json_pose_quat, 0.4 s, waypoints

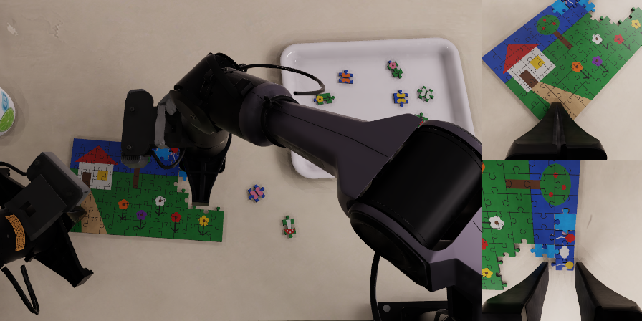R 237 -17 18, 0 0 -100, 100 -2 0, 28. L 149 136 15, 34 -41 -85, -74 -67 3, 0. Camera -6 4 836, 28 -9 -96, 2 -100 9
{"right": {"position": [0.237, -0.017, 0.018], "rotation": [0.001, 0.714, 0.700, -0.001], "gripper": 0.028}, "left": {"position": [0.149, 0.136, 0.015], "rotation": [0.124, 0.880, -0.387, 0.245], "gripper": 0.000}}

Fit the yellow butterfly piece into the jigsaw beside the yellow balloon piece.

{"right": {"position": [0.243, -0.033, 0.055], "rotation": [0.005, 0.712, 0.702, 0.002], "gripper": 0.033}, "left": {"position": [0.144, 0.142, 0.010], "rotation": [0.119, 0.886, -0.387, 0.229]}}
